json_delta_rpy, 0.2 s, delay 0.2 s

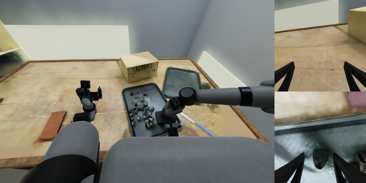R 313 -96 14, 0 -2 -100, -14 99 -2, 50. L 502 355 131, 98 15 -12, 13 -98 -15, 89. Base. Camera 64 62 550, 69 0 -72, 0 -100 0

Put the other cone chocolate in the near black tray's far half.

{"right": {"grip": 0.09}}
